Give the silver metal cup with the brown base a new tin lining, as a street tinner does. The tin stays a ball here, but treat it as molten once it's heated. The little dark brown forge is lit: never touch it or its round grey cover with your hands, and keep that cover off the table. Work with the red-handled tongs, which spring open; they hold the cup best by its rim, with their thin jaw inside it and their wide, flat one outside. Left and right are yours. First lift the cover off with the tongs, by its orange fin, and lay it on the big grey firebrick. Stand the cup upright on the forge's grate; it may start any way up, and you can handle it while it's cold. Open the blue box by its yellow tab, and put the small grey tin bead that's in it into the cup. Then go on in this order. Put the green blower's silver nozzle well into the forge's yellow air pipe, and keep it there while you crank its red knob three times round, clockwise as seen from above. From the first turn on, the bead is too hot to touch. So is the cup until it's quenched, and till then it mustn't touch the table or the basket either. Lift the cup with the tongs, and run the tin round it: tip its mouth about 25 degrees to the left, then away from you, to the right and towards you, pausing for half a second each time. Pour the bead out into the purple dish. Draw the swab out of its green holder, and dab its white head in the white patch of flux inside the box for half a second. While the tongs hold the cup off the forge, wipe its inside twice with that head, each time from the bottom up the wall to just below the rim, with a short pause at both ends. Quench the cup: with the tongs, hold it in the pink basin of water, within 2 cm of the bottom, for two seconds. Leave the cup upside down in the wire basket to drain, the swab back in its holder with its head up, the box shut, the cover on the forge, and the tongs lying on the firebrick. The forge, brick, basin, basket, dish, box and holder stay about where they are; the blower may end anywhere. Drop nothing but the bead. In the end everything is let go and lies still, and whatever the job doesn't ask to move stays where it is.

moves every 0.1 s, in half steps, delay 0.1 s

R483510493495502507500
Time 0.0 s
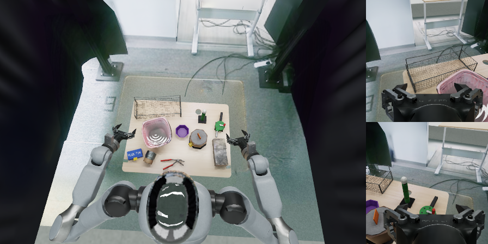C568 R583787353484557580598497521102e612747203 L416791365529556578594501465102e371743218

R467520487489504513500
R438536479482508520495e507504513
R421546475476512524495e510506521
R409552470472510525494
R409550474472512527500
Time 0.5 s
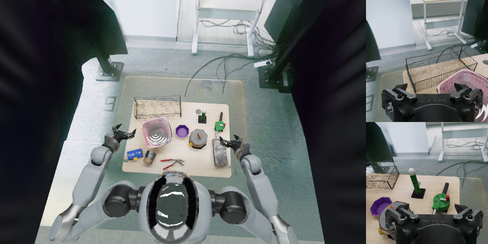C568 R569797348480568571598518510097e613750208 L416791365529556578594501465102e371743218

R405548474470514527495e517516553
R403548474468516525500e505532560
R402544477466516525495
R396538479464518527500
R394534483462520525495e463568578
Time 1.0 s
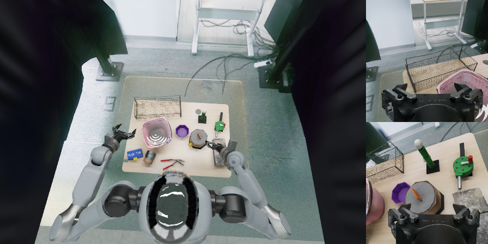C568 R546811341473582550590540484090e609761221 L416791365529556578594501465102e371743218

R392532483460522526500e472554587
R396532481460524522495
R392532477458526522500
R389530474458526520494e444546575
R393532473457528516500e452534574
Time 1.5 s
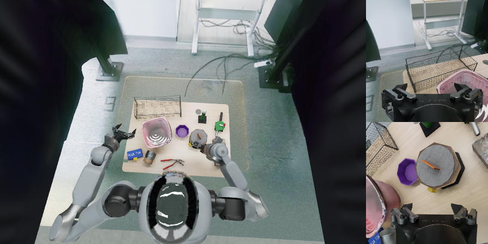C568 R519821334463590523572543446083e594777238 L416791365529556578594501465102e371743218

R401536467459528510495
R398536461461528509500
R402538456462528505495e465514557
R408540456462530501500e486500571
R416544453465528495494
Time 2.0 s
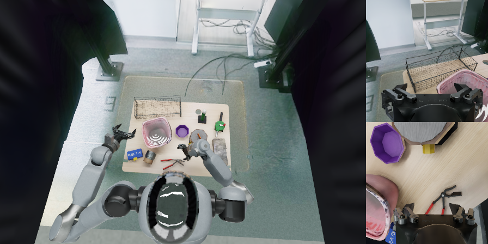C568 R495831324461592500549521415076e581784252 L416791365529556578594501465102e371743218

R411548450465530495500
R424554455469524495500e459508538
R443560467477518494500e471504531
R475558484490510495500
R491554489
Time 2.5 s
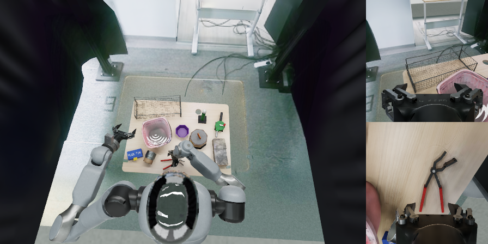C568 R479845314463592487531499405072e574785262 L416791365529556578594501465102e371743218

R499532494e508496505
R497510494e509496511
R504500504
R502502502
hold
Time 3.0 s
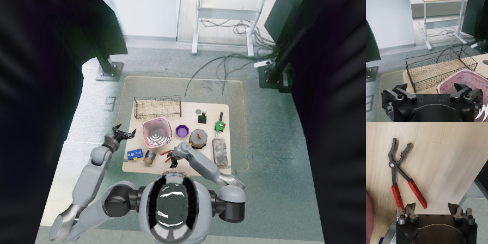C568 R479848313463592487531498405072e574785262 L416791365529556578594501465102e371743218

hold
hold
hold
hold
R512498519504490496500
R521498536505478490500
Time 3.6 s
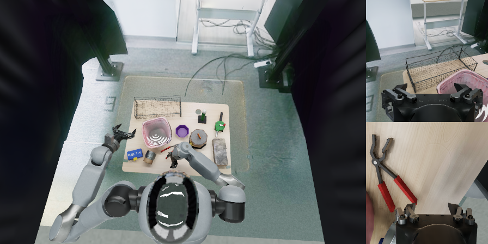C568 R480849315467593486536499407072e575783268 L416791365529556578594501465102e371743218

R531496554509470485500e516466595
R531496559509466485500e519456605
R540498563509466483500
R537498557507468485500
R519510532503480492500e505466558
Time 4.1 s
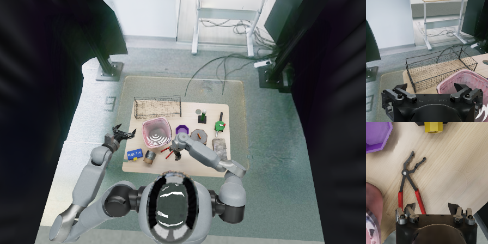C568 R488847329482597485560499420072e576777284 L416791365529556578594501465102e371743218

R507524515502492496500e510472541
R510536505
R506538499
R514524479e523486506
R525510462e543478504
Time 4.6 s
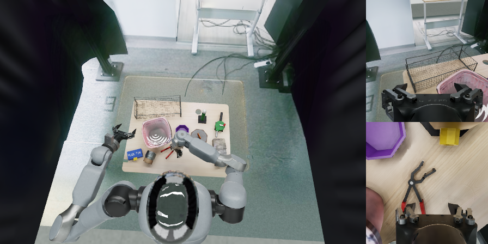C568 R489854329483597484562498422072e579773289 L416791365529556578594501465102e371743218

R540502458
R538498450
R530496451
R523492460e538480497
R507472483e524474520
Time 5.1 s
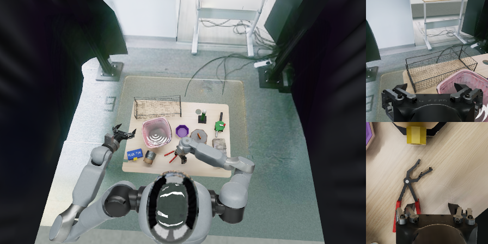C568 R498853318484597484562498422072e588769288 L416791365529556578594501465102e371743218

R499452506
R476464520
R466486523
R468496519
R481498514e482492526
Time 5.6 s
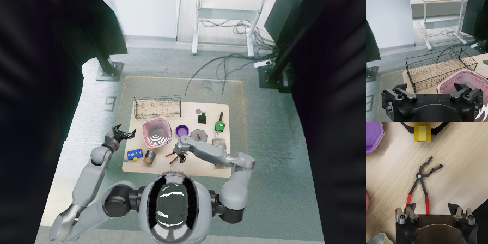C568 R492848323484598485563498422072e587767293 L416791365529556578594501465102e371743218

R483498512e486490523
R487500513
R485500509
R487502507
R486500505
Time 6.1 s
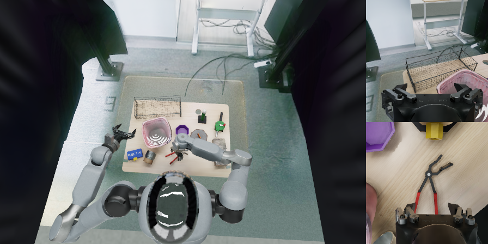C568 R490848325484598485563498422072e584766296 L416791365529556578594501465102e371743218

R484500505
R486500505
R492500503
hold
hold
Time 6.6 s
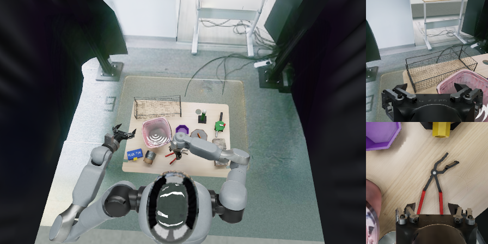C568 R487848327484598485563498422072e582767297 L416791365529556578594501465102e371743218

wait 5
R502514500498508500500
R502526502500516500500
R504534500500512500500
R504532498
R504518500
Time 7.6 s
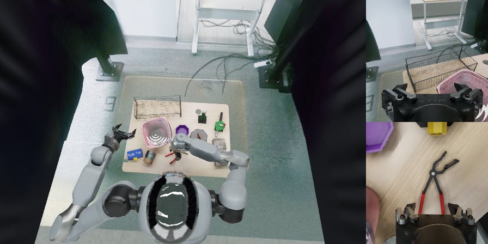C568 R488854327483597486557498418072e581768295 L416791365529556578594501465102e371743218

R502506498
R500502500500500500473
R500502500500500500473
R500502500500502500482
R500502498500502500495
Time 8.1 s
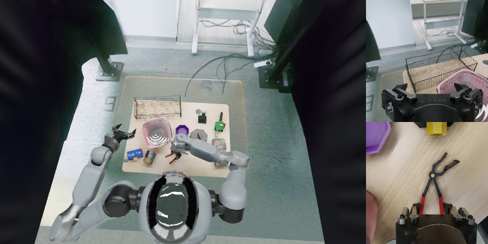C568 R488854327483597486557498418048e581768294 L416791365529556578594501465102e371743218

hold
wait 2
R500488498
R500474498
R500456502
R501444506
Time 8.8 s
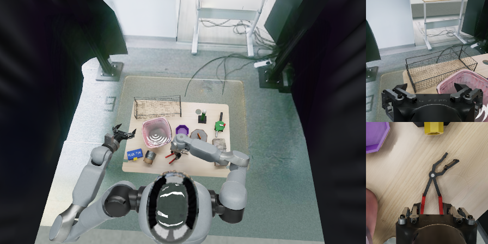C568 R488848326483597485556497417047e582767295 L416791365529556578594501465102e371743218

R501450506
R501460506
R500478504
R500490504
hold
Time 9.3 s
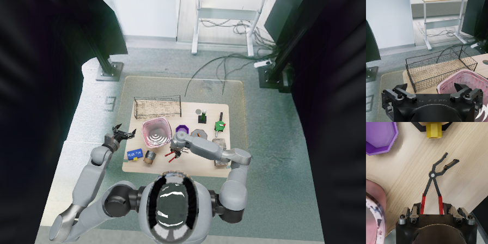C568 R488842327483597486557498418047e584765296 L416791365529556578594501465102e371743218

hold
R507482509506506503500
R512468517513512509500
R514442527520520516500
R517420531524526522500
R517406537525528528500
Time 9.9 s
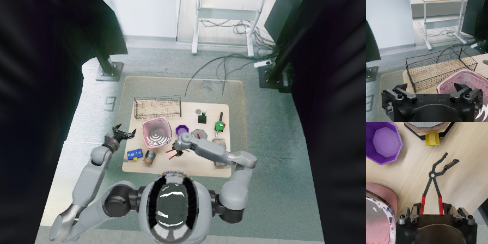C568 R491831332472596502543515411047e592766289 L416791365529556578594501465102e371743218

R517404537525528530500e548522403
R522406542523530530500e531534393
R520408542519530532500
R531414555521534532500
R537420559521536532500e490538388
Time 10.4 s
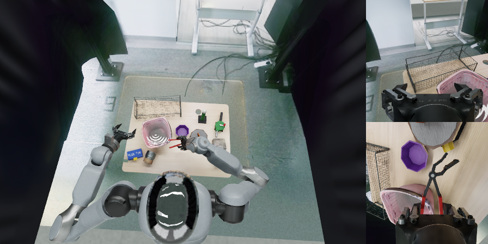C568 R496807345451581532509542410047e601770266 L416791365529556578594501465102e371743218

R549442560519536532500e469548374
R556454563519538532500
R570484562517536529500
R571502556516530527500e440530391
R562514543512522519500e430532412
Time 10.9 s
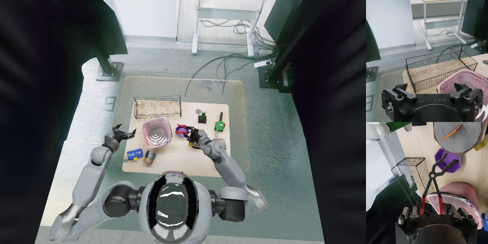C568 R511797361446558561470555422047e596777241 L416791365529556578594501465102e371743218

R545510530508518517500
R524502518505510508500
R508506503
Re490504497
Re490504497
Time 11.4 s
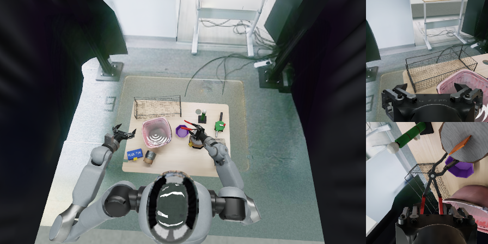C568 R517799365447552567461555427047e588780231 L416791365529556578594501465102e371743218

hold
hold
hold
R500514502500502502500
R502528502
R504538500
